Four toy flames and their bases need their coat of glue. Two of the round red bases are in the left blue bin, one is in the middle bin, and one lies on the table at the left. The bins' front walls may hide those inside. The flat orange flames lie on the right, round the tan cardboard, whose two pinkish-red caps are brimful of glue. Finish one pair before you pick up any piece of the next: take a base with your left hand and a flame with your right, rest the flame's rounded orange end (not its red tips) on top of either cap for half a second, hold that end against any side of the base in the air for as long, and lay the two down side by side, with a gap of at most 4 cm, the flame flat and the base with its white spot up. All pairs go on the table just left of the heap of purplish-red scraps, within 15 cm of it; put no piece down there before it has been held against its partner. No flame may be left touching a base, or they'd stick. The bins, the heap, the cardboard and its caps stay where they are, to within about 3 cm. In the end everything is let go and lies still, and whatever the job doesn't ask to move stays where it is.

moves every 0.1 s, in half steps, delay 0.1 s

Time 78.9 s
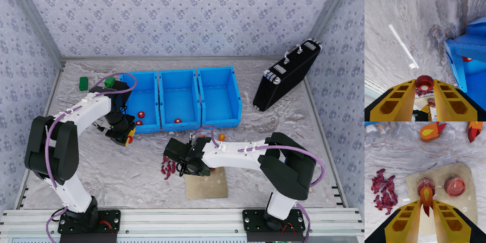C559 R512723335508595530599495489021 L452719361524597492539498592029

R488430504513458498490 L512514496491490476490
R472414523524450503490 L508518495492490479490
R453410542531446510490 L504518498495494485490
R437410553537444513490 L502516497498496492490
R417418567539444517490 L497514501499496495490
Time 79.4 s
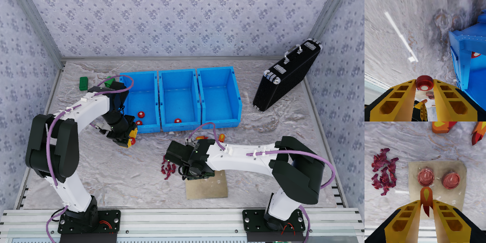C559 R512718331504596529598490517021 L454720360534593489536498593029

R400424575542444523490 L496514500
R386432583544444527490 L495514501
R377438586544444532490 L495514501
R394442578539460528490 L495512501
R390446580536460529490 L497508501
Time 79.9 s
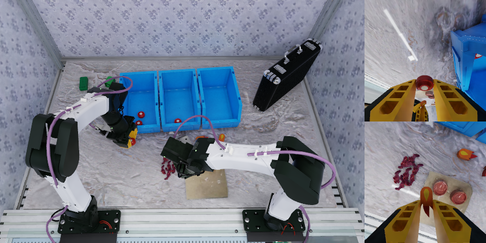C559 R502716334489593534587492548021 L454721360535593488534499594029

R383446583537456532490 L499504502
R370448589539452536490
R391444583536464534490
R388440584536464536490
R381440587535460538490
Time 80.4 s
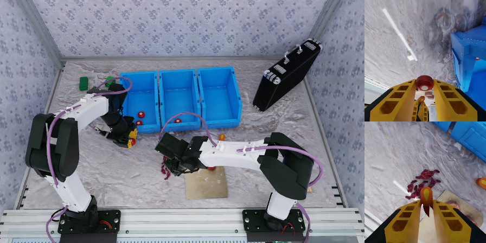C559 R492718338475591533573495569021 L454721360536593489534498594029

R393440582534470537490
R393444582534468537490
R408438573533476534490
R404442577534472537490
R405444578533472539490
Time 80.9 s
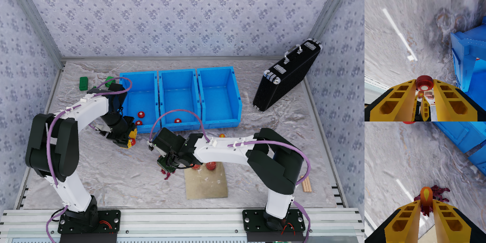C559 R484721342462588528558498582021 L453721360536593489534498594029

R407444579533472539490
R416438575532480536490
R418434572532480536490
R421432571532482536490
R425436573532482536490
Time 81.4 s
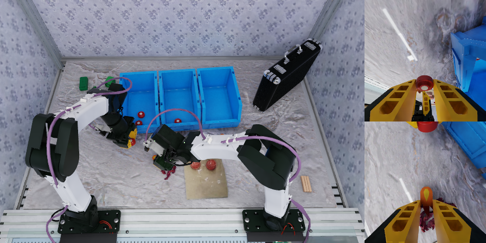C559 R478724344452585522544502590021 L453721360536593489534498594029

R427438573530484535490
R433436571531488533490
R431434570530492532490
R431434570530496532490
R435434572529498529490
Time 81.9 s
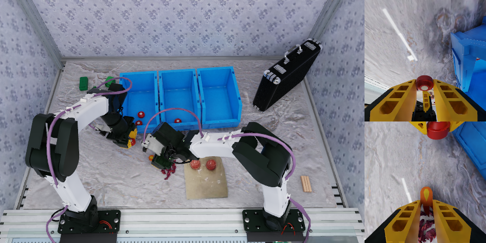C559 R475725345447583517536504593021 L453721360536593489534498594029

R441434569530500528490
R446432570528502527490
R448432569528504527490
R448432569528504527490
R450434570528506527490
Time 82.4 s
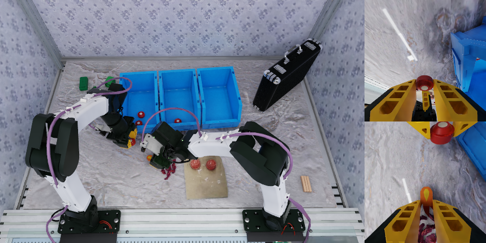C559 R474725346445582517534503594021 L453721360536593489534498594029

R454438563527506526490
R465454546521504520490
R477470530516504512490
R484482518511502509490
R490490513507502504490
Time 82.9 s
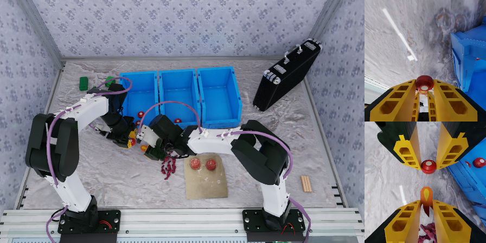C559 R469718352437574525535498594021 L453721360536593489534498594029

R496496507
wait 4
L508500498
L515500495
L519502493
L521502492
